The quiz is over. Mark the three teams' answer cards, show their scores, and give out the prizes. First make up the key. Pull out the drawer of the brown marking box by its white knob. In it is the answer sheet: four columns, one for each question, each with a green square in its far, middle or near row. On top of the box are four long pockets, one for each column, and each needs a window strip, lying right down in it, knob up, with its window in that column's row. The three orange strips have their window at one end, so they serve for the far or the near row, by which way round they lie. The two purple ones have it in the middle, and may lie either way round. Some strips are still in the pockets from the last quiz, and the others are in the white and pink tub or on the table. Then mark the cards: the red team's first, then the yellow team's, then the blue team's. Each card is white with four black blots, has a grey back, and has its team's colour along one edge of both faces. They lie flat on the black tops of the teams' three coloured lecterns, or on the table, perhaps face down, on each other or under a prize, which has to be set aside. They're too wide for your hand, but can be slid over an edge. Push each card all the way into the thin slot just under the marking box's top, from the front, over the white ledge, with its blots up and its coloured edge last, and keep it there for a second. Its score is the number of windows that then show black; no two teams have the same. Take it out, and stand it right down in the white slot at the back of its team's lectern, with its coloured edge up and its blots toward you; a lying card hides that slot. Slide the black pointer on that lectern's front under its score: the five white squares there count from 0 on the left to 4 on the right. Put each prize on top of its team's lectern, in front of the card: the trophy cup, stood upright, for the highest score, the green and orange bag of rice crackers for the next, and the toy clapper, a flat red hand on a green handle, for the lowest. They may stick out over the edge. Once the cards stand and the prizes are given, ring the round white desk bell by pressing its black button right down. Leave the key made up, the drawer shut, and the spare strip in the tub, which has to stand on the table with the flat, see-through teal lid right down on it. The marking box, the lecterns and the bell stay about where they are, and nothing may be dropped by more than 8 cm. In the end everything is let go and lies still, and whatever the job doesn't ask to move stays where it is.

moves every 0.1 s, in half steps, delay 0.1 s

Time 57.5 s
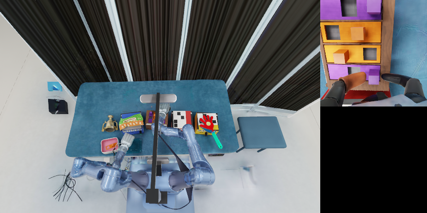C563 R501813394499600496506504600024e539744329 L434835339496599487532514594094e384749285

R503470500 L500502500500500500505
R507440498500496500500
R551442490506484502500
R597464474509472502500
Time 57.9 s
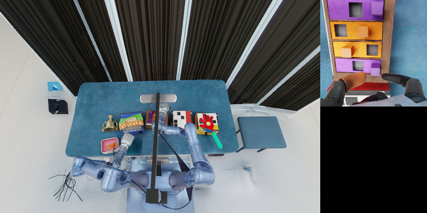C563 R502804392498600498498502600024e550740329 L434835339496599487532513594095e384748286

R634484469511468499500
R632484469513464500500
R630488465510464500500
R628488464512464501500
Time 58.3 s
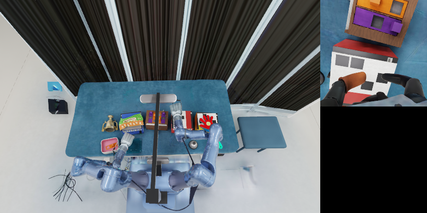C563 R528800386497600505474494596024e581735322 L434836339496599487532513594095e384748286

R577494477507478501500
R529502490501492496500
R494498498
hold
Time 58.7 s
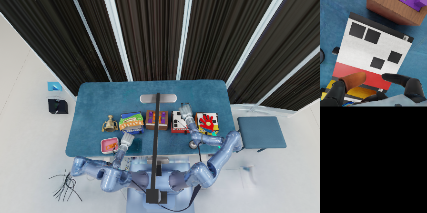C563 R538799383497600508464491593024e597730311 L434836339496599487532513594095e384748286

hold
hold
L499512507
L497522513
L503526510
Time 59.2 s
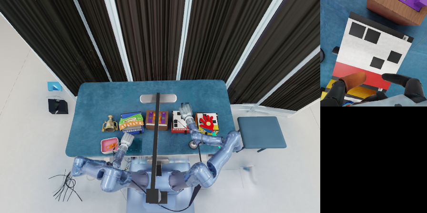C563 R538800383497600508464491593024e597730311 L433839340496599487531514594095e384750286

L505524504
L506514482
L503504464
L505500455
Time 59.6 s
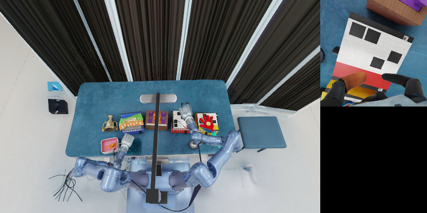C563 R538800383497600508464491593024e597730311 L433841337496599487531514594095e385752284

L505498458
L505498458
L503498457
L504498475
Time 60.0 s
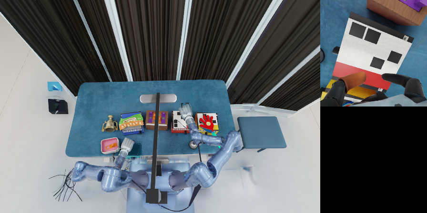C563 R538800383497600508464491593024e597730311 L433841328496599487532514594095e384753279

L503498492
L503496502
L503498502
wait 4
L503470500502508504496
L504444498504512508500
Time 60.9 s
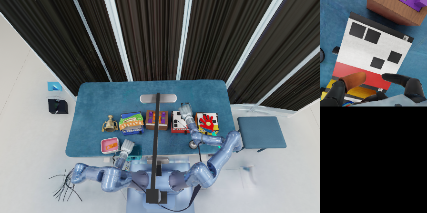C563 R538800383497600508464491593024e597730311 L434840327494599487534514593095e384753278

L507456478509532520491
L512480456515550532492
L515496446516558538487
L511500450516558538491
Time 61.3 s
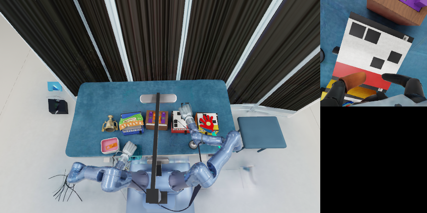C563 R538800383497600508464491593024e597730311 L436833320472596503558515580084e382749278

L511498457516558538489
L509496463517558539493
L508496468517558539491
L505498471516558541495
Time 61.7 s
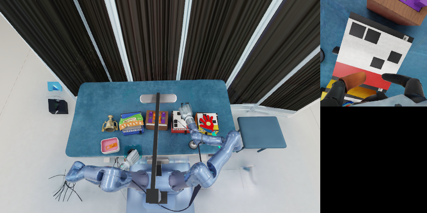C563 R538800383497600508464491593024e597730311 L438833312452582531581527553069e382748280

L504496475516558541492
L505494478516556541495
L502494481516556541494
L502494481516556541500
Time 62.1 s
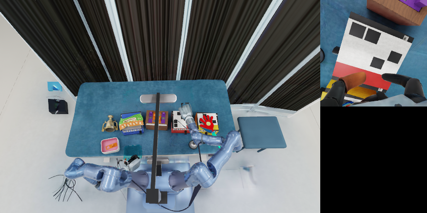C563 R538800383497600508464491593024e597730311 L439831308451557566584551519057e382745284

L501496483516558541494
L502498481515556540500
L500502484515556540500
L501506486515556540500
